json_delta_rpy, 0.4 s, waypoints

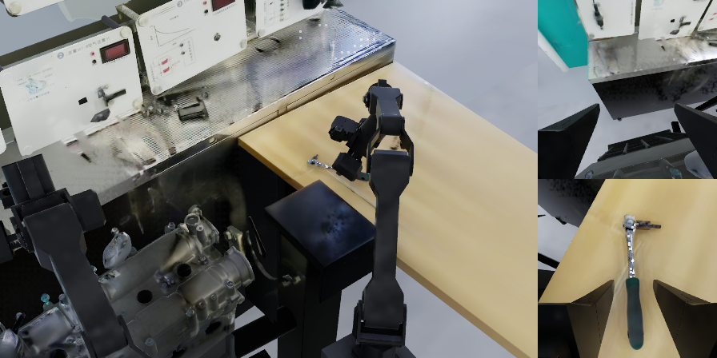R 454 -491 29, 38 23 -90, 55 -84 2, 44. L 352 227 288, 77 -1 -64, -2 -100 -1, 86. Camera -505 311 1068, 64 -39 -66, -52 -85 0

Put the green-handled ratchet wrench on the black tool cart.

{"right": {"position": {"x": 0.3, "y": 0.7, "z": -7.9}, "rotation": {"roll": 0.1, "pitch": 0.2, "yaw": -0.1}, "grip": 0.00}, "left": {"position": {"x": -0.1, "y": 0.0, "z": 0.2}, "rotation": {"roll": 0.0, "pitch": -0.1, "yaw": 0.0}}}
